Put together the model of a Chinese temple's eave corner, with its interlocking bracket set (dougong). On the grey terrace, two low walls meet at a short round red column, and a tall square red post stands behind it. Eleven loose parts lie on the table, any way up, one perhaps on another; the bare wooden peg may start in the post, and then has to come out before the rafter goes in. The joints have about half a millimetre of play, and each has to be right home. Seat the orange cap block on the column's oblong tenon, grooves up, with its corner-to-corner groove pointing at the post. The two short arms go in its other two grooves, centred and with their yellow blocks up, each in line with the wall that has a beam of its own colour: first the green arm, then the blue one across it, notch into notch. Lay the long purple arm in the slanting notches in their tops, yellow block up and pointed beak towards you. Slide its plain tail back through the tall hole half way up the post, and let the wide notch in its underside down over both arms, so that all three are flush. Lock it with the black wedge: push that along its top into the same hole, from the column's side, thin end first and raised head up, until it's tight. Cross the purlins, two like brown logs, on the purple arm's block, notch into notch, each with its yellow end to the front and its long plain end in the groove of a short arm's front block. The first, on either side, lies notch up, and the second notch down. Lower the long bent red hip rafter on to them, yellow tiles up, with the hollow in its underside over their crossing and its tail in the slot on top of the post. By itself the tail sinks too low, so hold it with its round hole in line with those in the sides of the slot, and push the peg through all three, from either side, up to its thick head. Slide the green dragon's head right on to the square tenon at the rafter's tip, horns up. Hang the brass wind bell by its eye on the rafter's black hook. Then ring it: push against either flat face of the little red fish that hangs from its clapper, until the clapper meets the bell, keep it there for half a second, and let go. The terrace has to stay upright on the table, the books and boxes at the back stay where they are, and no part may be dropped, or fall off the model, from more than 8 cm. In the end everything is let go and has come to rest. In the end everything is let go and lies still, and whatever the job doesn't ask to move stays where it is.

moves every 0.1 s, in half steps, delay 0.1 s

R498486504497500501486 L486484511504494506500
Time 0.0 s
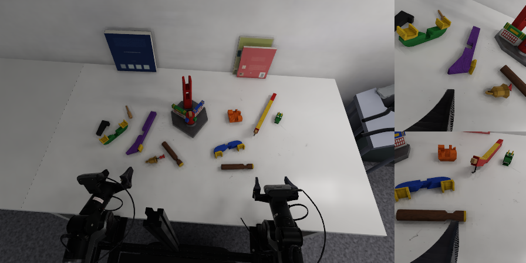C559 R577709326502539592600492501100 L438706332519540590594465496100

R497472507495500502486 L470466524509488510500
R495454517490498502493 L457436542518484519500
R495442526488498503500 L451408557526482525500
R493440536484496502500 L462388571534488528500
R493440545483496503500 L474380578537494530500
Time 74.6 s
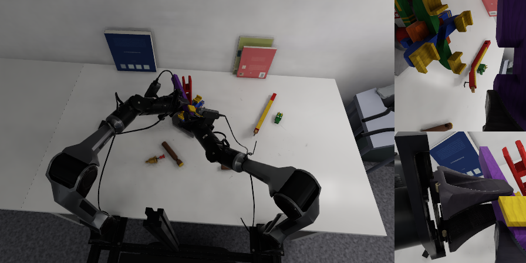C559 R499681379454526585579556525016 L498680388567557547552418524027

R498498499502500501486
R498500499500500500486
R500498500
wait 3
L500500500500500500519
L500500500500500500519
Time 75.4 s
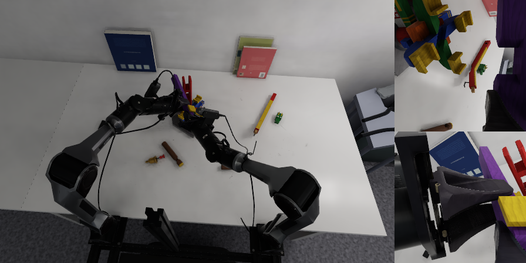C559 R499681379454526585579556525016 L498680388567557547552418524036

L500500500500500500516
hold
hold
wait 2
R514512502507508494490 L485490489
R527524503511516490490 L470478480
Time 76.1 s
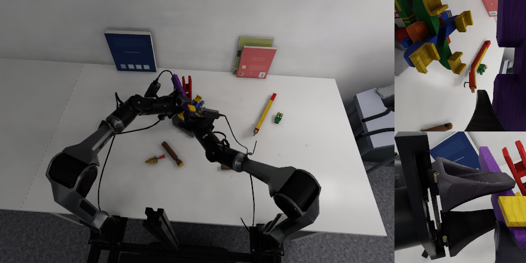C559 R499681379455526585579556525016 L498680388567557547552418524045

R556538501519530476490 L452474474501498503500
R578550497524540465490 L438474477504494506500
R593550488527544453490 L422498503510486517500
R600546481529546445490 L410520526516478529500
R582544477523536438490 L385532548530470542500
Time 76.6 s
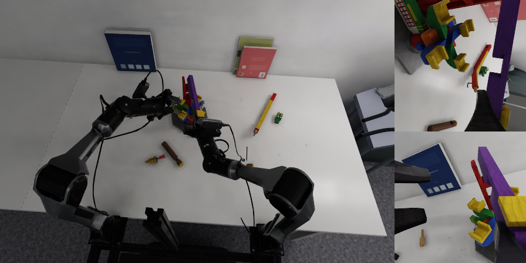C559 R512689378481519596594532513016 L486677385561559553557421523045

R559542476516526435490 L365530563542464549500
R510540478504508436490 L356510563553468554500
R475542482496494439490 L360490559560472557500
R454544486492486448490 L379468545565484555500
R443542490492482455490 L400454532568494554500
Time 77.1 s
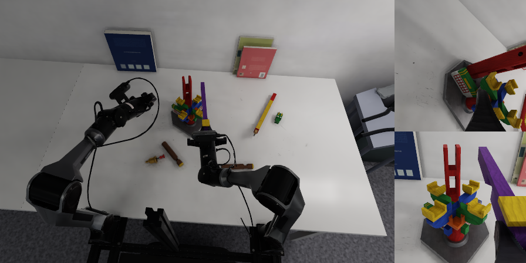C559 R515697375494519598599490507016 L458681396525554580580442514045

R449546491493484466490 L438446512570512550500
R460550491493486475490 L467442496570522550500
R479546493496492485490 L510450472565540546500
R489538495497494492490 L543460451559554544500
R493522497 L573482425548564534500
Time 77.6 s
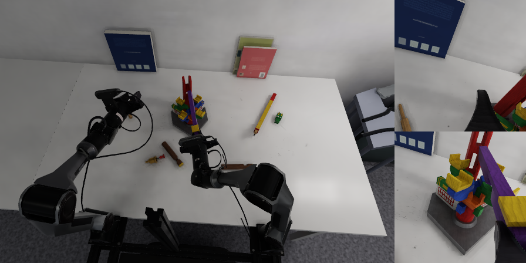C559 R508705374491525596595475516016 L451674394526524593594474480045

R495516496 L588500405538572528500
R497508497 L589516397526570520500
R497506497 L584526395515566515500
R497506497 L567526407507554510500
R497506497 L554526417501544507500
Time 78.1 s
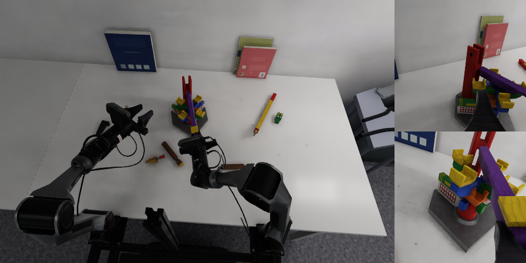C559 R508706374490525596595474516016 L466677376562516577578495438045

R499506497 L537520436500534504500
R499504497 L529514449499526502500
L517506471498516499500
L512500483499508497500
L506498492
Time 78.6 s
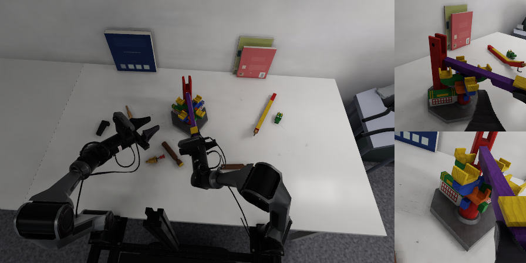C559 R508707373489525596595474517016 L471680367573519566568498426045

L505498493
L504498495
L504496495
L503496497
hold
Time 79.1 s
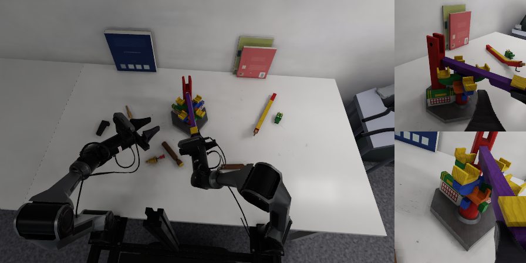C559 R508707373489525596595474517016 L471680366573518566567497426045

hold
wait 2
R500506500
R500512500
R501516498
R501516498
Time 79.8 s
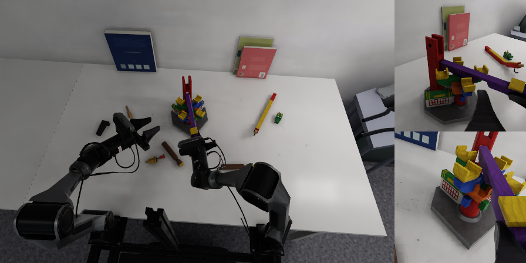C559 R507709373489526596595474518016 L471680366573518565567497426045

R496510498
R493508497500500500490
R488506497
R485506495
R486506496497498507490
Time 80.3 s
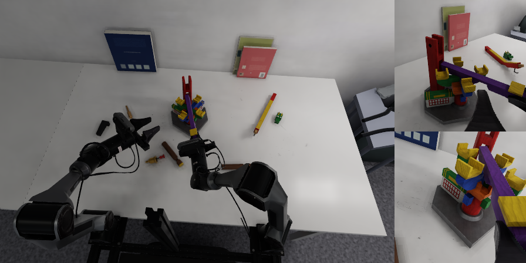C559 R507710373489524596595474517016 L471680366573518565567497426045

R490508498494498515490
R495508498491498525490
R500508500491498531490
R503508503492498534490
R503506503492498534490
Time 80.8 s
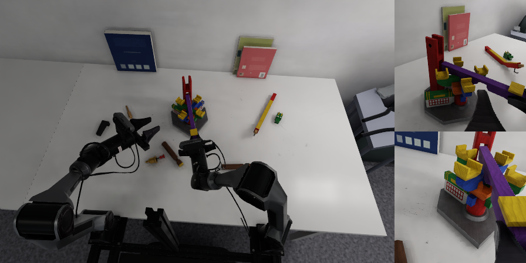C559 R507711373486525596598489517016 L471680366573518565567497426045

R500502504494498524490
R498496505496498514490
R498496505
R498496504
R499496502
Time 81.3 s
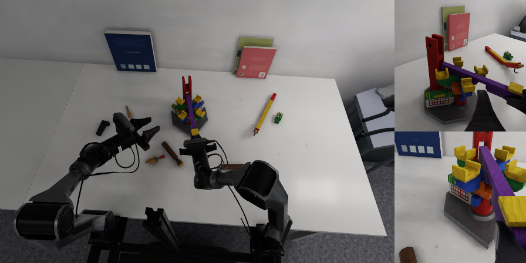C559 R507711373483525595598499517016 L471680366573518565567497426045

R499496502
hold
hold
hold
hold
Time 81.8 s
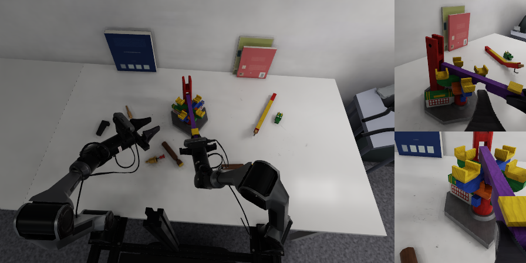C559 R507711374483526595598500518016 L471680366573518565567497426045

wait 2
R498500504
R499498508503502499490
R499498513
R498498514
R497500516
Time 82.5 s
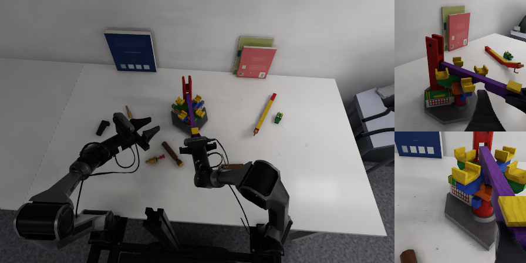C559 R506710375483526595598501517016 L471680366573518565567497426045

R498502519
R498502514
R498502514
R497500516
R496500518
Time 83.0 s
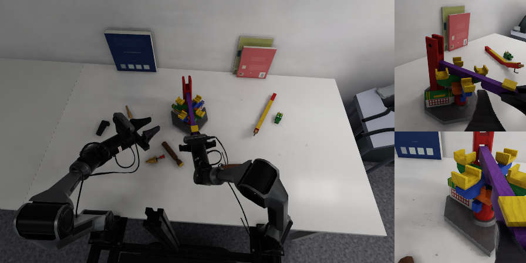C559 R506710377483526595599501517016 L471680366573518565567497426045

R497502521
R497502521
R498502519
R496502518
R496502518
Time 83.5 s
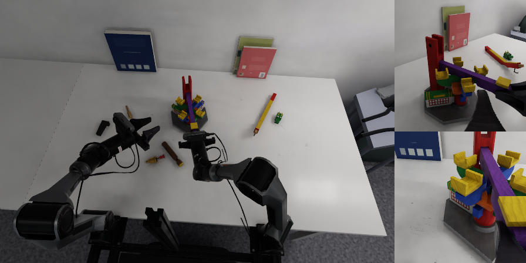C559 R505710381483526595599501517016 L471680366573518565567497426045

R496502518
R498502519
R497502521
R498502519
R498502519
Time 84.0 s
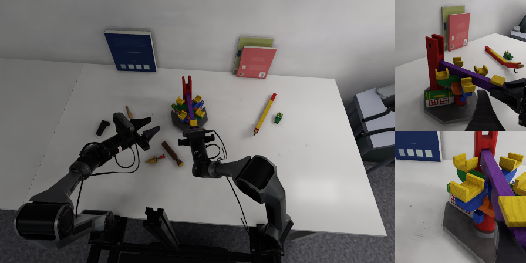C559 R505710384483526595598501517016 L471680366573518565567497426045

R496502518
R496504518
R498506514500500496490
R498506510
R499506508
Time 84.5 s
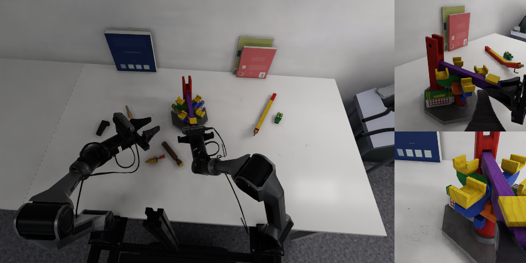C559 R504711387483526595598500517016 L471680366573518565567497426045

R499506506
R499506506
R499506506
R499504508
R499508506
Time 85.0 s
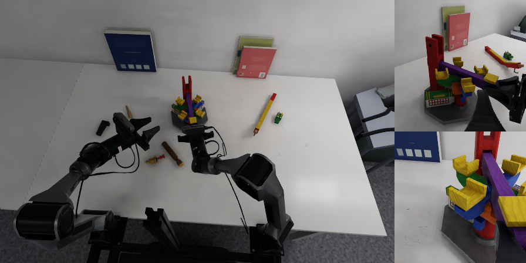C559 R504711387483526595598500517016 L471680366573518565567497426045

R500510504
R499514502
R500518500
R500522500
R502526501
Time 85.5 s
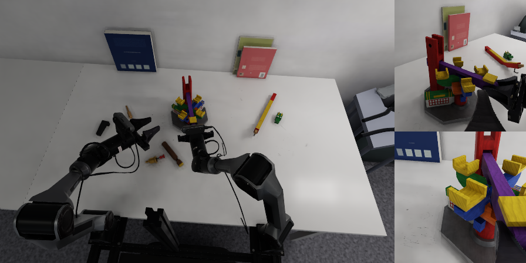C559 R504711388483526595598500518016 L471680366573518565567497426045

R502528501
R502522501
R504518502
R504514502
R504510502
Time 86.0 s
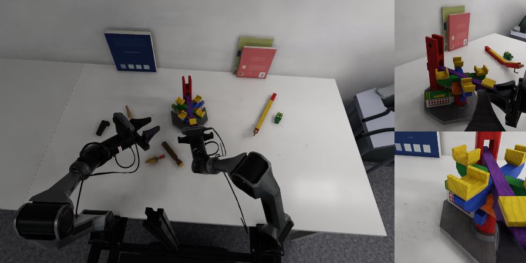C559 R504715388483527595598500518016 L471680366573518565567497426045

R502508501
R502506501
R502506501
R502506501
R502504501
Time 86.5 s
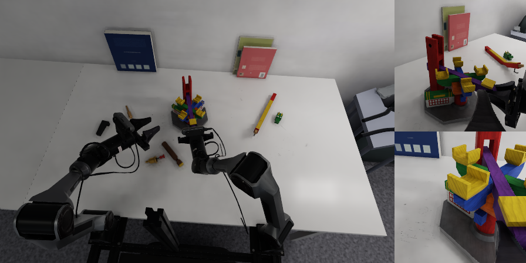C559 R504715388483526595598499518016 L471680366573518565567497426045

R502504501
R502504501
R502504501
hold
hold
hold
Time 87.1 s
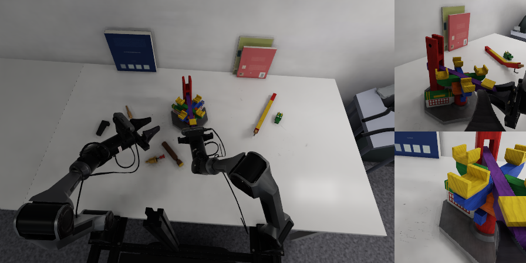C559 R504715388484526595598499517016 L471680366573518565567497426045

R500500500
R500498500501500503490
R500498500501500503522
R500498500501500503522
R500498500502500501516
R500494500
R500494500
R500494500
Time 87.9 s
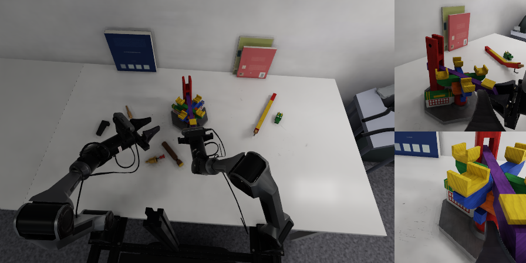C559 R504716388484526595599499517035 L471680366573518565567497426045

R500496500
R503494479 L481500524503490503500
R507490459 L462498551505478509500
R511472446500498500500 L432500586508462517500
R514454445500498500500 L405500611509450524500
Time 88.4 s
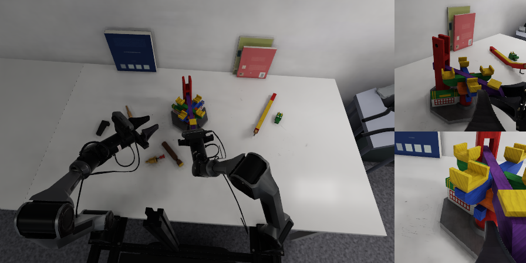C559 R505715384482525595598498519035 L467680372567519571573500431045

R515418465502494495500 L381506620507442529500
R514392482507490488500 L367512618502440534500
R517372492509486484500 L355520606495438535500
R520368494509482480500 L348526597489438535500
R535394505502482477500 L342536581480440535500
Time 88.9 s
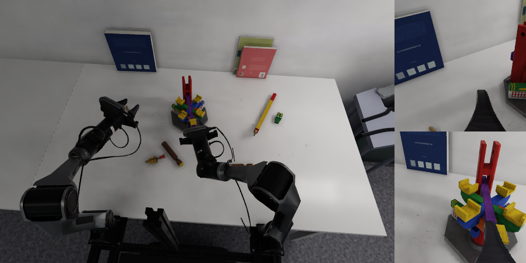C559 R507692379476520595596491526035 L441683394529529591592518465045

R543420512493482475500 L337544568472442534500
R551464523480480476500 L337560546462444531500
R555496529470478478500 L338570529455446528500
R553522528463474486500 L354578508446454522500
R530520516473480492500 L401562496455470513500
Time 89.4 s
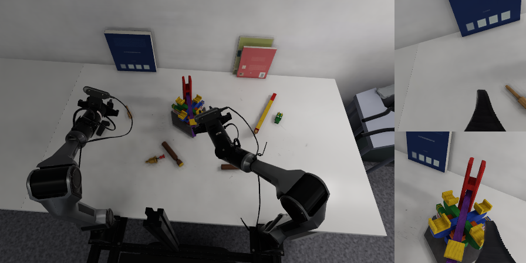C559 R519684385469535589590481539036 L409695403486554583594533494045

R527524512472478499500 L409572484447476507500
R531522514472476505500 L426584469436484496500
R542524519469472510500 L432600457425486487500
R544516515472470518500 L465594450427500477500
R539508511476466524500 L495580452435510469500
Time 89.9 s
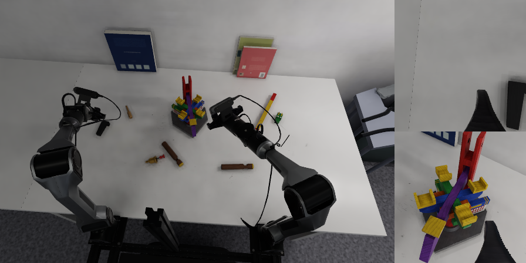C559 R529689389457550575584491554036 L394713397480584550596528492045

R539486506484464530500 L516554463449516467500
R540468504494464534500 L526536472462518468500
R538452497502466534500 L524520480475516473500
R537444495509470535500 L520512485483514479500
R534442493512474532500 L512504492490510489500
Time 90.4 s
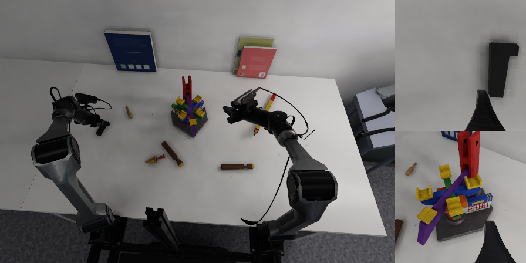C559 R541685392435544562573510568036 L397721391502596527598503480045

R530442491514476528500 L506500496493506495500
R523450493514482522500
R517456492514486517500
R505468493510490513500
R498478495507492510500
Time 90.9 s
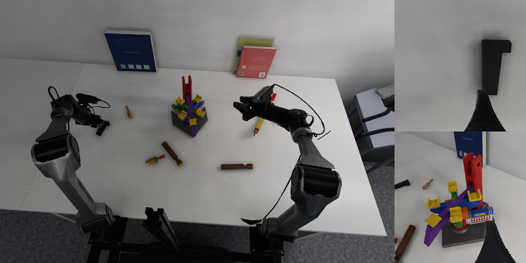C559 R547678391426532559565513575036 L398721390505597526598501478045

R493484495505494509500
R493486497504494506500
R495486498504496506500
R495488498503496508500
R495488498502496505500
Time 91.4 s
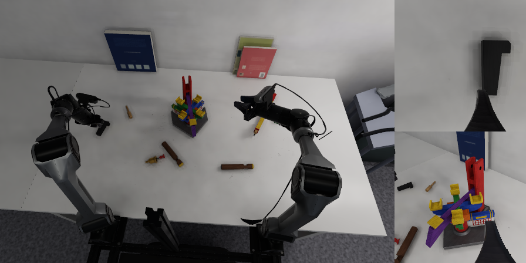C559 R546676391424529558563513576036 L398721390505597525597501477045

R496492498
R498496499
hold
hold
hold
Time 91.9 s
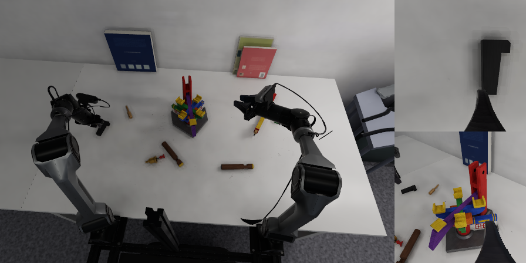C559 R546676391423528557562513577036 L398721390505597525597501477045

L499524506
L501546513
L501562518
L505566519
L506560516
L509554515
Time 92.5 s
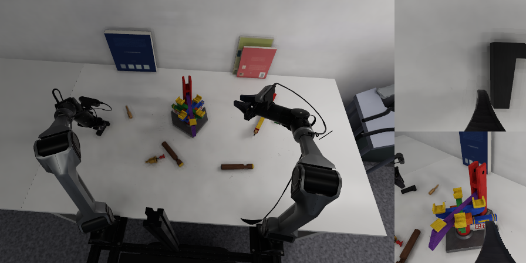C559 R546676391423528557562513577036 L397731393505597524597500478045

L510542513
L510536511
L510522507
L509514504
L508508501
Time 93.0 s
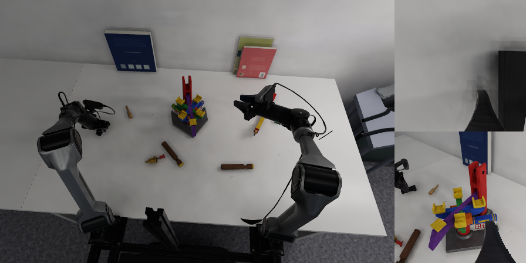C559 R546676391423528557562513577036 L397737394505597524597501478045

L508506501
L509506500
L509506500503500499487
L506504501503500499487
L504500502502500501493
